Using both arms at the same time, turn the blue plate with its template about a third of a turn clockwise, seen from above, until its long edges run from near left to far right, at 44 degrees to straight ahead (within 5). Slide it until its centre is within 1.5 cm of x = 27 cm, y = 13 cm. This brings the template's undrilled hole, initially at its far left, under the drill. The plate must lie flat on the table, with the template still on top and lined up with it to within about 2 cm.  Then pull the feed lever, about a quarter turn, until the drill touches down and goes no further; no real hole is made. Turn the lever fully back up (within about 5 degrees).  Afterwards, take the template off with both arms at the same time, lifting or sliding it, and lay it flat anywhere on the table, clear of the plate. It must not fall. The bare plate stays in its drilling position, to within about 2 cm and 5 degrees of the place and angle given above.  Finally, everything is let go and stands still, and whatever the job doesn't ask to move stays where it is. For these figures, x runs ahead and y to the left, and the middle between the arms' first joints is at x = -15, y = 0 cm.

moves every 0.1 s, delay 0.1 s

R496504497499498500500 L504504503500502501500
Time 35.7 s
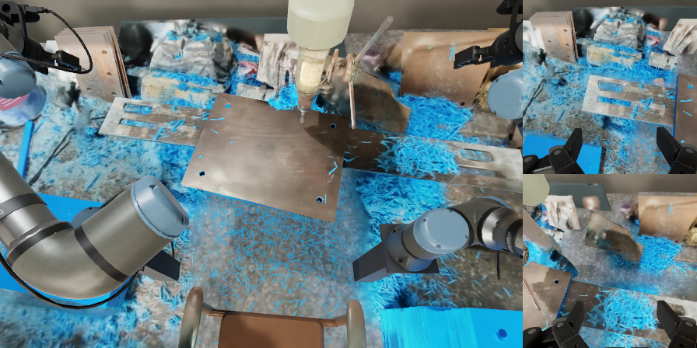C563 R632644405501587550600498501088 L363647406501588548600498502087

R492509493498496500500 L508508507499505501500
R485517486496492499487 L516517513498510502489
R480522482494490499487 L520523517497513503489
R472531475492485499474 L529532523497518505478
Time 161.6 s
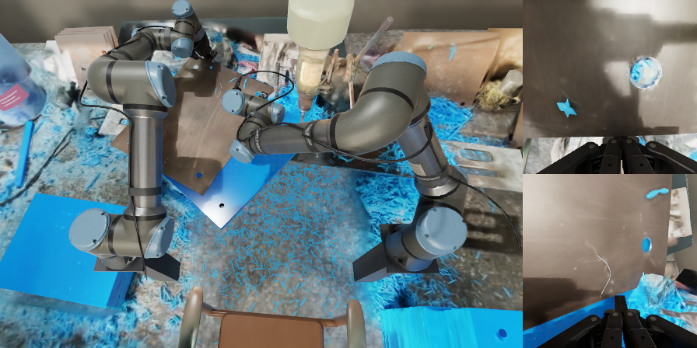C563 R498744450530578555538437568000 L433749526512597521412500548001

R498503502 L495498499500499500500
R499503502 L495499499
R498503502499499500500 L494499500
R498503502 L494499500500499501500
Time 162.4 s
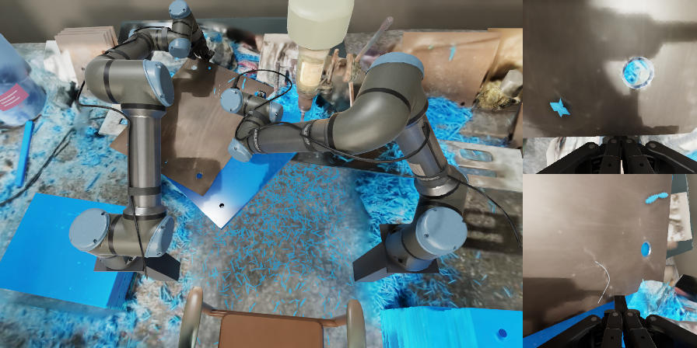C563 R496744451529578556536437568000 L430749526511597521411500547001

R497503503 L492498499500498501500
R497503503 L492499499
R497503503500499500500 L492499499
R497503503 L492499499500499500500
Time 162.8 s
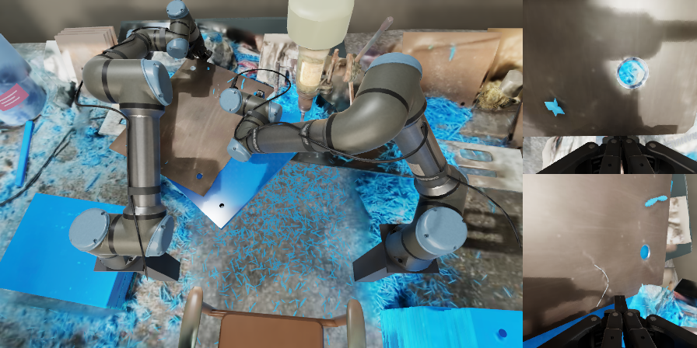C563 R494744452529577557535437569001 L427749526511597522411500545001

R496503503500498500500 L491498499
R497503503 L492498499500498500500
R497503503499498499500 L492498499
R497503503 L492498499
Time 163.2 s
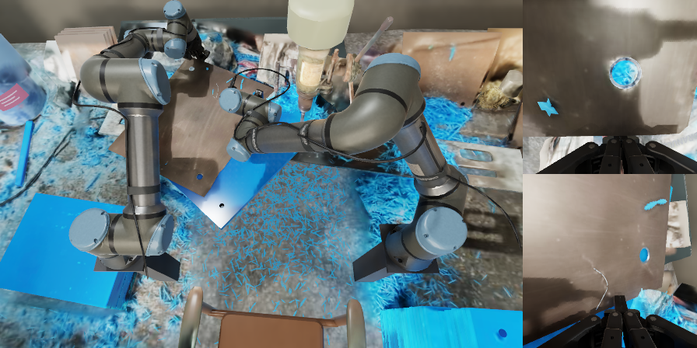C563 R493744453527577557534437570001 L424749526510597522410500543001

R497503503 L491498499500498500500
R496503503500499500500 L492499499
R496503504 L492499499
R496503504500498500500 L492499499500499500500
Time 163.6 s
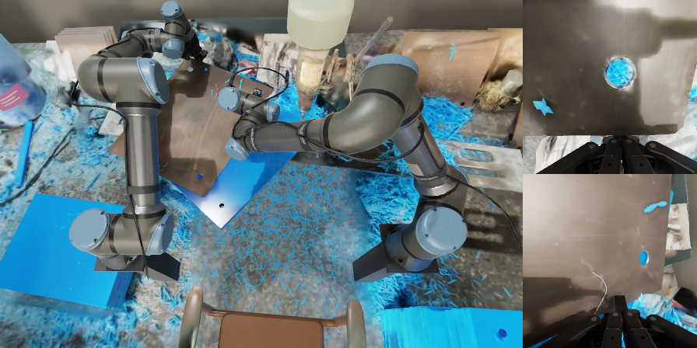C563 R491744454526578557533437570000 L422749526510597522409500542001

R497503504 L491498499
R497503503 L492498499500498500500
R497503503500499499500 L492498499
R497503503 L492498498
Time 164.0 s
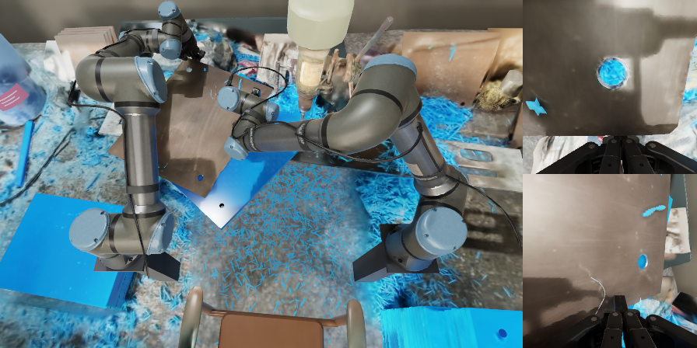C563 R490744455525577558532437571000 L419749526510597522408500540001

R497503503500498499500 L491498498500498500500
R496503503 L492498498
R496503503499498500500 L492499499
R496503503 L492499499500499501500
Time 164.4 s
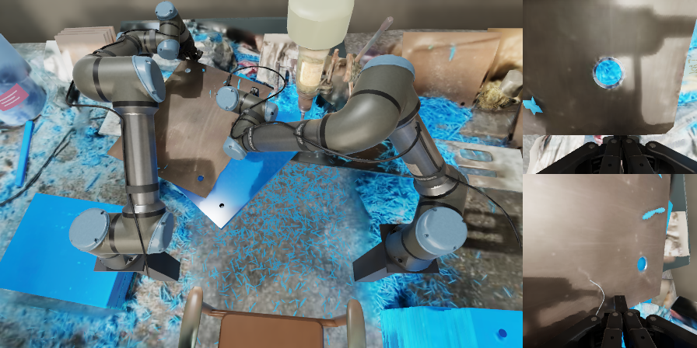C563 R488744456525577558530437571000 L416749525510597522408500539001

R497503503 L492498499
R497503503500499499500 L492498498500498501500
R497503503 L491498498
R496503503500498499500 L491499498500498500500
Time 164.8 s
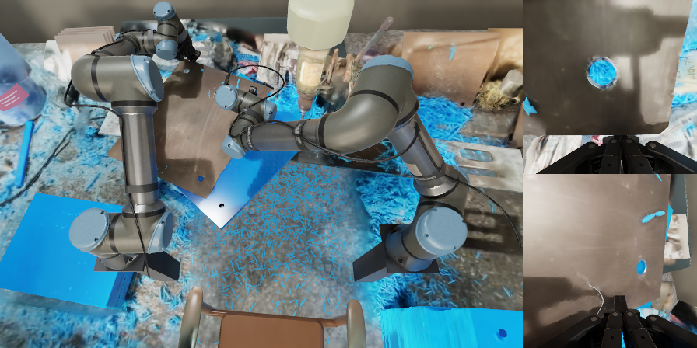C563 R487744457524577559529437572001 L414749525509597523407500537001

R496503503 L491499499
R496503503 L492498499500498500500
R496503503500499500500 L492498499
R496503503 L492498498
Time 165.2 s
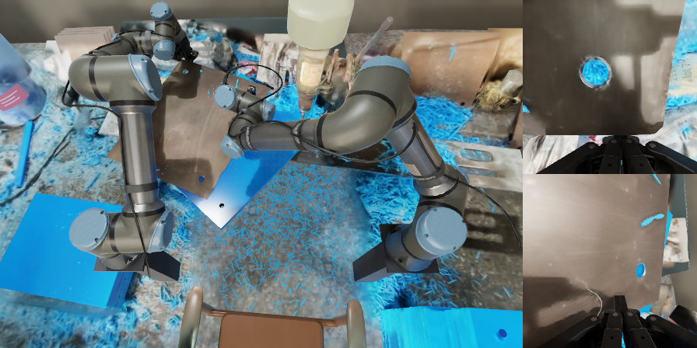C563 R485744458523577559528437572000 L411749525509597523407500536001

R498503502 L495498498
R498503502499499499500 L495498498500499500500
R499503502 L495499499
R498503502 L495499499
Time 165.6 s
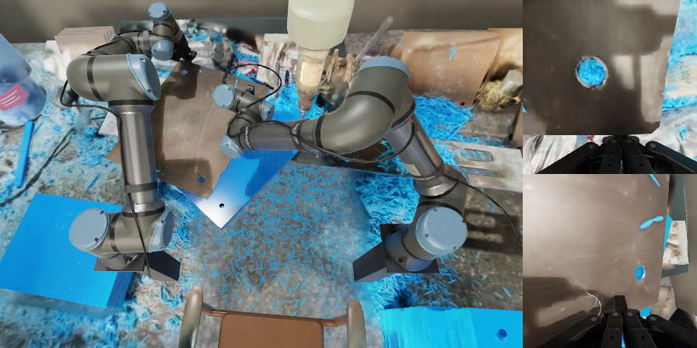C563 R484744459522578559527437573001 L409749525508597523406500535001

R498503502500499500500 L495498499500499500500
R498503501 L496498498
R498503501 L495498498
R499504501 L496499499500499500500
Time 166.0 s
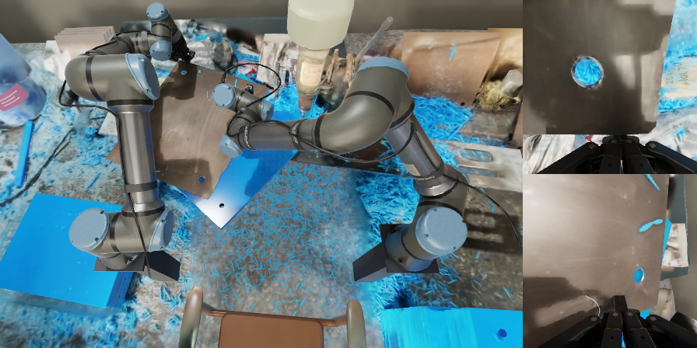C563 R483744459521578559527437573001 L408749525508597523406500534001

R499503501 L496499499
R499503501500499499500 L497499499
R499503501 L497499498
R499503501 L497498499
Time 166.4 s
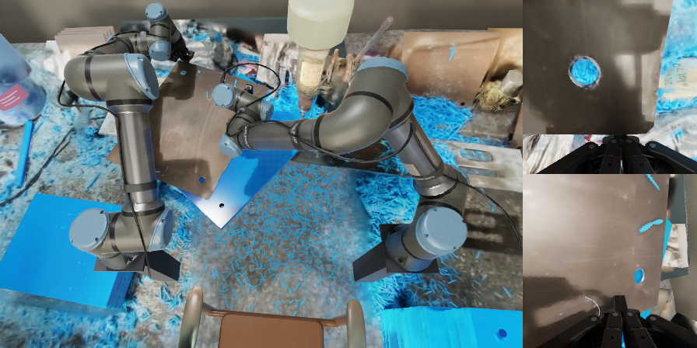C563 R483744459521577560526437573000 L406749524508597523406500533001

R499503501 L496498499500499500500
R499503501 L497498499
R499503501 L497498499
R499503501499499500500 L497498499
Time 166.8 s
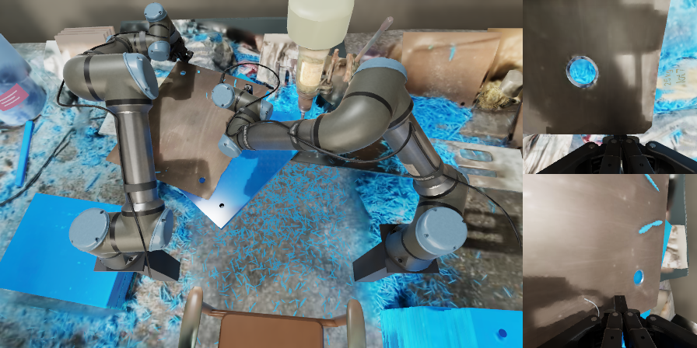C563 R482744460521577560526436573001 L406749524508597523406500533001

R499503501 L497499499
R498503501 L497499498500499500500
R499503501 L497499498
R499503501 L497498498
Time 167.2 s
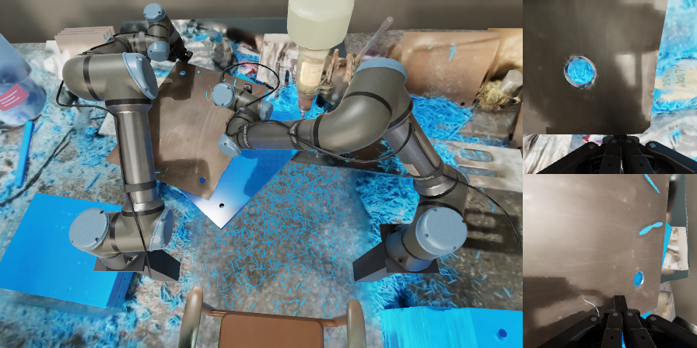C563 R482744460520578560525437573001 L405749524508597523405500532001

R500503501 L498498499
R500503500 L499498499
R501503500
R501503500
R501503500
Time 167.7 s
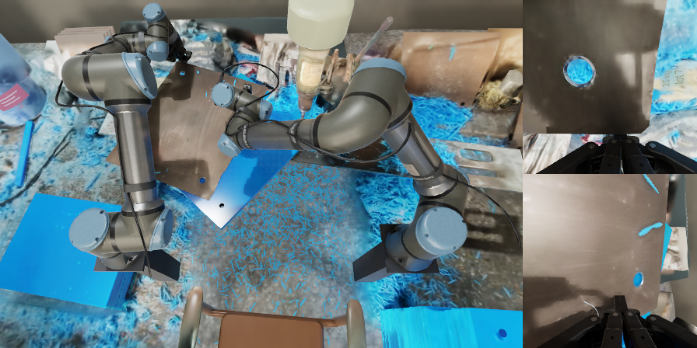C563 R481744460520578560525437573001 L404749524508597523405500532001

R501503500
R501503500
R501503500
R501503500
R501503500
R501503500
R501503500
R501503500
R501498500 L502496505
R501493500 L503491509
R506489494 L504476509
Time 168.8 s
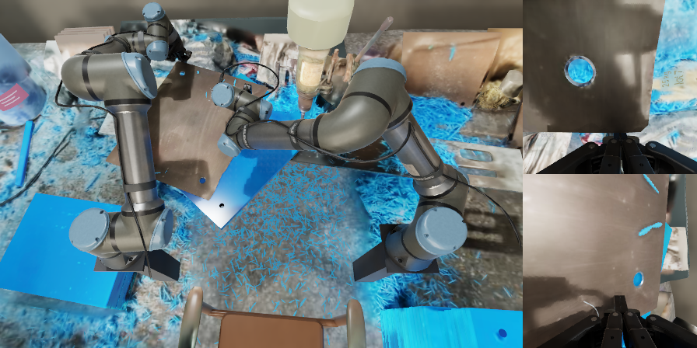C563 R482744460521578559525437574001 L404747525508597523405500532001

R509486488 L503466504
R517491477500502500500 L496466485
R519496472 L490473469501501500500
R521499471501503500500 L484487454500502500500
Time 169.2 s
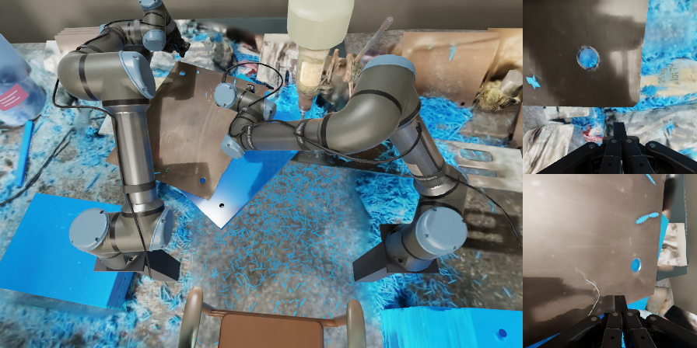C563 R487740453522578559526437573001 L403737520508597522405500532001

R520499474501503500500 L484493453500503500500
R514502481 L483497451
R510506486 L483498451501503500500
R503508493 L485501458
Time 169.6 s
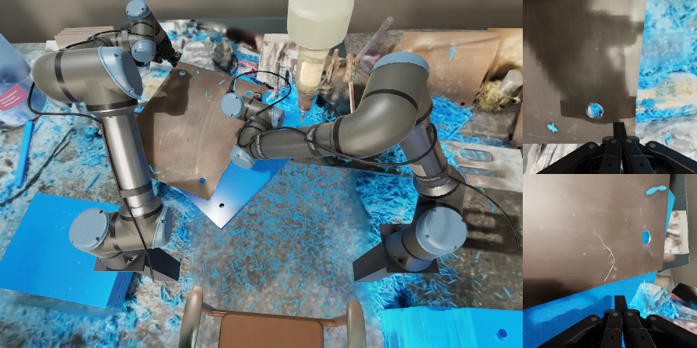C563 R493742445524577559528437572001 L397736502508597522406500535001

R501506497 L488505466
R498505501 L494511482
R499508501 L498514493
R499506501 L501510502
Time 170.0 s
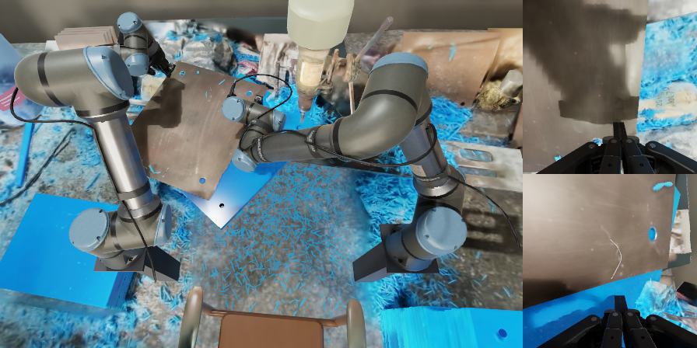C563 R493744445523577559528437572001 L393738493508597523407500536001

R499503500 L501506501
L501502501
hold
hold
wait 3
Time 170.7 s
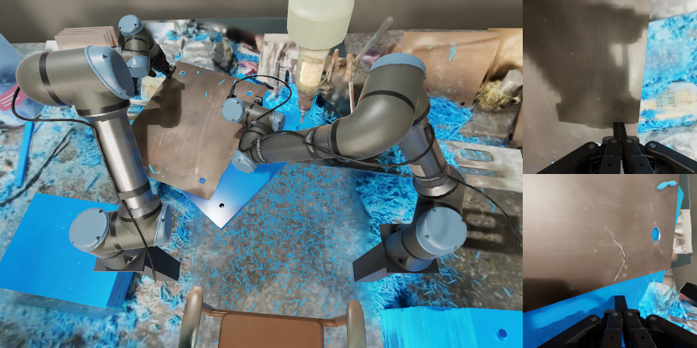C563 R493744445523577559528437572001 L394740493508597522407500536001

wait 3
L500502501
L500505500
L500505500
L501504500
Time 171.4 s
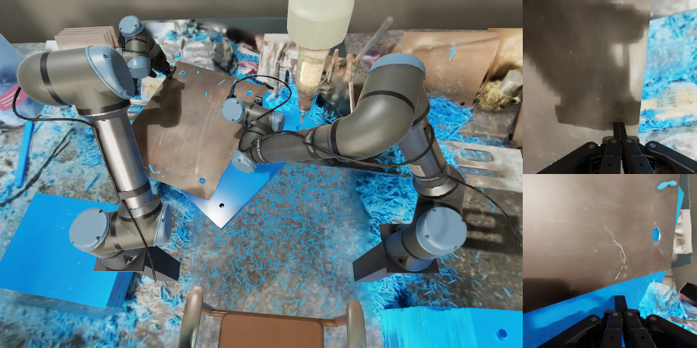C563 R493744445523577559528437572001 L394741494509597523407500536001

L501504499
L501504499
L500503499
L500504499
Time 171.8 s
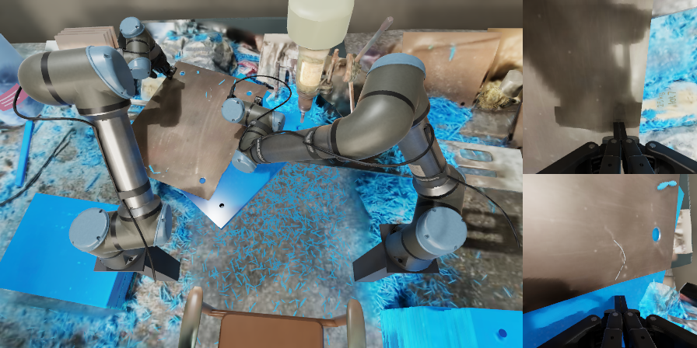C563 R493744445523577559528437572001 L394742494509597523407500536001

R499500501 L500504499
R497500501 L500504499
R496500502 L500504499
R496499501 L500505498
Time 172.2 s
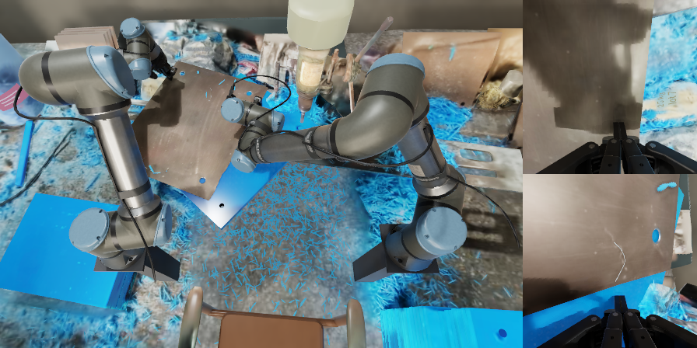C563 R492744445523577559528437572001 L394743494509597523407500536001

R497500501 L500506498
R497500501 L500506498
R498500501 L500506498
R498500501 L500506498
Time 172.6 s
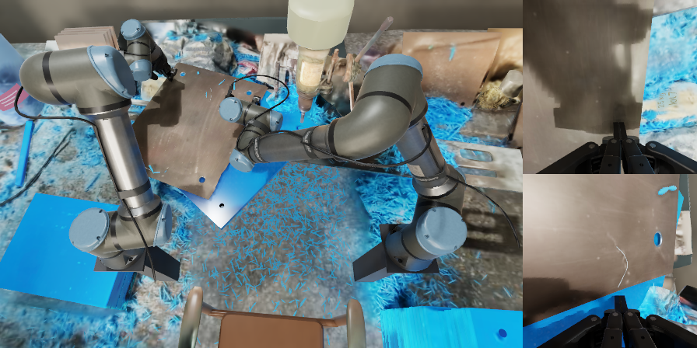C563 R491744445523577559528437572001 L394744494509597523407500536001

R498500502 L499504498
R498500503 L499503498
R499500503 L498502498
R499500503 L497502499
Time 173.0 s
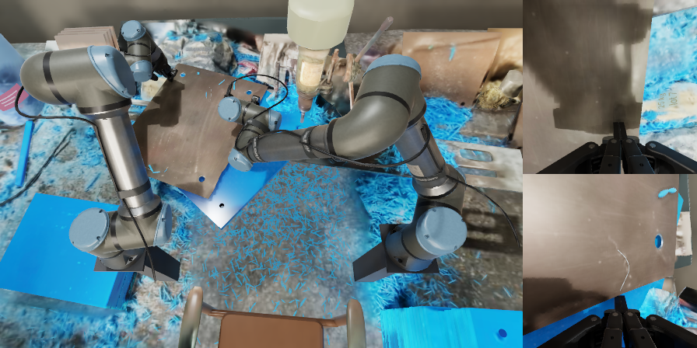C563 R490744446523577559528437572001 L394745494509597523407500536001

R499500504500499500500 L497502499
R498499505 L497502499499499500500
R498499505 L497501499
R498500505500499500500 L496501499500498500500
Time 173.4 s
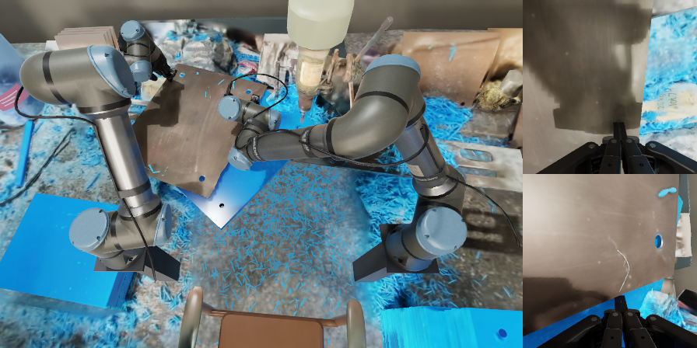C563 R489744447523577559527437572001 L393745494509597523407500535001

R498500505 L495501499
R498500506500498500500 L495501499
R497499506 L495501499499498500500
R497500506500498501500 L496501499
